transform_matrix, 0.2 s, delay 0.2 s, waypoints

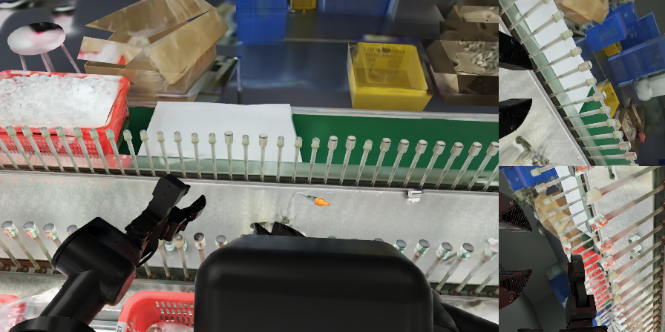R 383 21 390, 72 59 -36, -39 77 50, 44. L 532 202 294, 84 -30 -46, -45 -86 -26, 35. Camera -48 37 1063, 67 3 -75, 5 -100 0
right matrix: -0.570 -0.394 0.721 0.383 0.217 0.774 0.595 0.021 -0.793 0.495 -0.355 0.390; gripper: 0.044
left matrix: 0.316 -0.448 0.836 0.532 -0.424 -0.855 -0.298 0.202 0.849 -0.260 -0.460 0.294; gripper: 0.035

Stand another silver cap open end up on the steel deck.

right matrix: -0.481 -0.507 0.715 0.381 0.048 0.799 0.599 0.023 -0.876 0.322 -0.360 0.389
left matrix: 0.205 -0.245 0.948 0.493 -0.219 -0.955 -0.200 0.187 0.954 -0.166 -0.249 0.313; gripper: 0.036
